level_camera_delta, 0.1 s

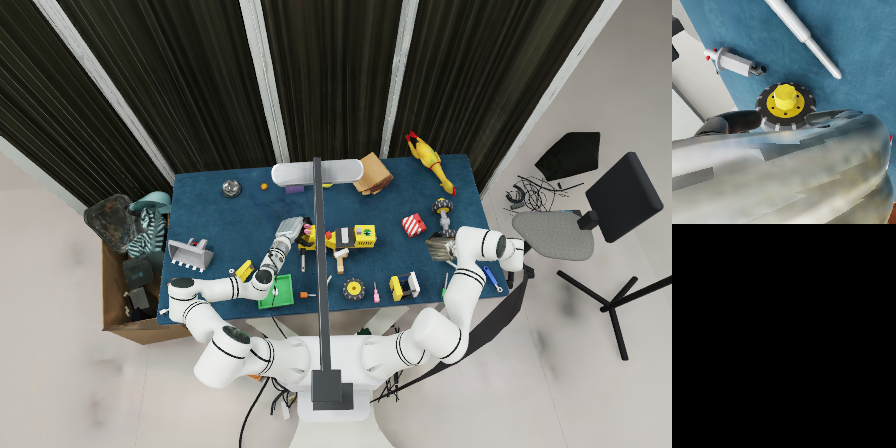R 382 1278 574, 43 74 51, -87 50 1, 41, tips -7 86 128, -20 122 150, -18 82 83, -33 77 73, -53 77 67. L -90 1255 590, 69 72 6, -9 -1 100, 45, tips -4 88 142, 13 128 162, 19 77 104, 39 77 99, 54 76 80. Camera 1356, 0 89 45, 100 0 0

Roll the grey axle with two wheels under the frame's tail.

R504505502499498500507i500500500 L500500500500500500455t500500500i500500500r500500500
